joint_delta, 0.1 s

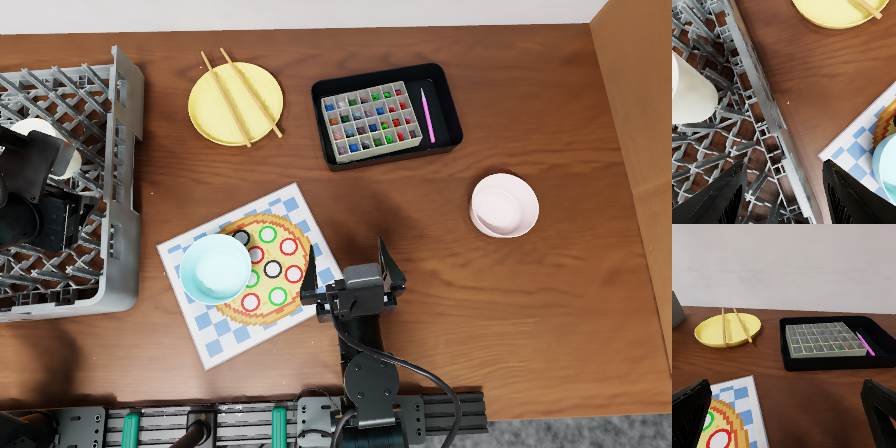R joints 5 2 1 -6 -2 0, 243 -231 168, 99 10 -12, 10 -99 1, 91. L joints -22 77 64 -46 -5 0, 323 138 190, 52 -10 -85, -32 -94 -8, 45. Camera 135 -204 699, 27 -3 -96, -4 -100 2

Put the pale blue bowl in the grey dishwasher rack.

L445483461520463479499
